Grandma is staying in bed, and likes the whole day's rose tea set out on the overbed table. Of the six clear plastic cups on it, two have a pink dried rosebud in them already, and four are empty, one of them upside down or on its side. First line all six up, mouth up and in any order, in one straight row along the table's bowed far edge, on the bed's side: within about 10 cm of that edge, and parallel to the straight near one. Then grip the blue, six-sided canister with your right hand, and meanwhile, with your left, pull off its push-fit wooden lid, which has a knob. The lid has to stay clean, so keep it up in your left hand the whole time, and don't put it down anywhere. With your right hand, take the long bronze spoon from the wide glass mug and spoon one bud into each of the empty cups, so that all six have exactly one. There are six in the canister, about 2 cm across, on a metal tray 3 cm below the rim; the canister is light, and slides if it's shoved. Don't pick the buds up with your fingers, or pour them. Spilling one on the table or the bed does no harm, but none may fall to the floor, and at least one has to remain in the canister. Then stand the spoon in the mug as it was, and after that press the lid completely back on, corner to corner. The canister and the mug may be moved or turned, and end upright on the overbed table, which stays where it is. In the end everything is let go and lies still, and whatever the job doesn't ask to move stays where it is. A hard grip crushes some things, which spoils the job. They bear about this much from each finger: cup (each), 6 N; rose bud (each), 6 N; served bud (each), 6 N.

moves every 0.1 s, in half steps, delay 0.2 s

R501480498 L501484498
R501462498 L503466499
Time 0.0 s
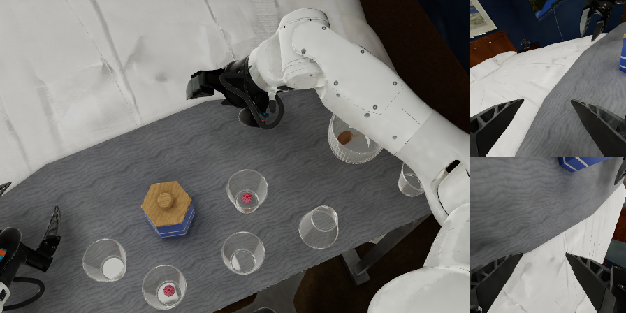C568 R483728370441580510419443485082e578678308 L412726324521538590583542463082e457713212

R506432481493502495500 L514442487492506499500
R511416459486506492500 L526428474486512498500
R513436445483506488500 L534442467485514500500e444498469
R518470438480506485500 L537468464481514498500e437494455
R515486439480506487500e517468507 L537490464479514498500
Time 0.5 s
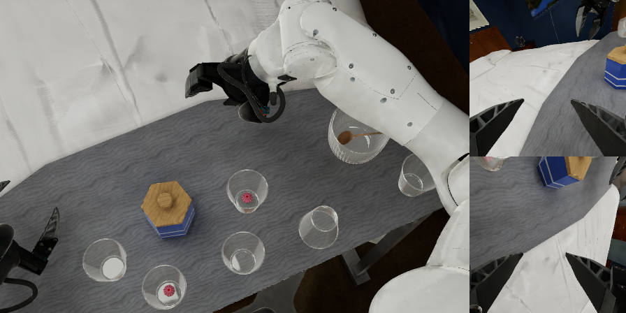C568 R484715363445583505417445493082e580673310 L415715320526544586582537456082e452713211

R515492439481506488500e517466505 L537494464482516497500
R521498437480506485500 L541500461480516496500e443484460
R516500442481506488500 L534502467482514497500e437480455
R515500441479506489500 L536508463481516498500
R518500434476506485500e510470507 L542506459480516496500
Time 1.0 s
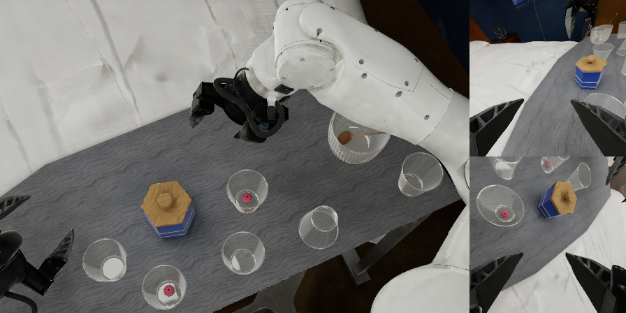C568 R488713347455589491411456508082e583667311 L425712310538556573577525441082e439711203

R515500441480506487500e512464507 L537504464482514497500e447476471
R517498446482506486500 L537504466482514497500e435468468
R519498436478506486500 L538508458477516497500
R515500441481506489500 L536504463481514498500
R515502441481506488500e510474502 L529502473486510498500
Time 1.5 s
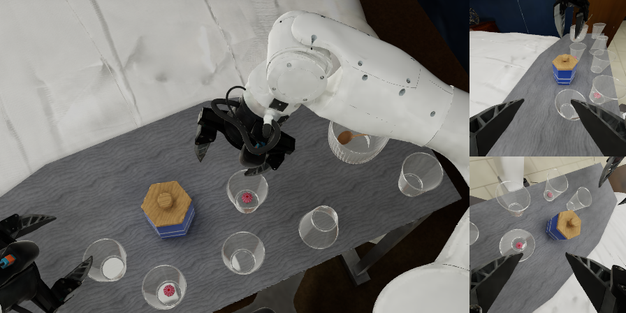C568 R492713330465590475407470521082e585662312 L434713301549566557569510428082e426705196

R519504430476506485500e509470504 L525502478488510497500e452468484
R518498443480506487500 L519502482490508498500e448462480
R515500450483506488500 L508506486493504501500
R512500451485504489500 L504502495
R511502455484504491500e506482502 Le477480488
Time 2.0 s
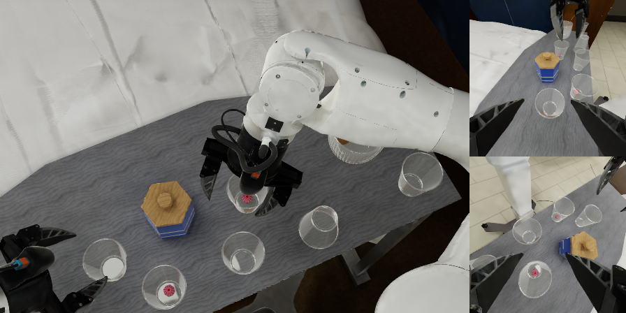C568 R496713315473587460406485531082e586658312 L440713295555571545563501422082e416699193

R510502463488504493500e506476502 Le471472486
R509500478492504494500 L500504496
R506498481493502495500 L502504496
R505500483495502496500 Le475474487
R503500482494500498500e503482503 Le465466485
